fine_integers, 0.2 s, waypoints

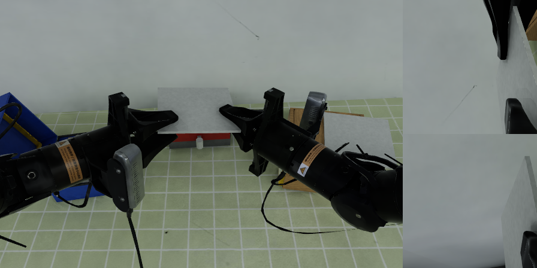R 399 8 211, 72 70 -5, -16 10 -98, 4. L 361 100 225, 57 -80 -18, -17 10 -98, 25. Camera 24 42 581, 67 2 -74, -1 -100 -4
39882,836,21061,-14443,7746,-4737,383,36134,10005,22496,-7429,20526,-17563,2519

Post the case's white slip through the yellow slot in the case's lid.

39877,845,21071,-14433,7741,-4731,0,36121,9995,22493,-7369,20426,-17640,1675
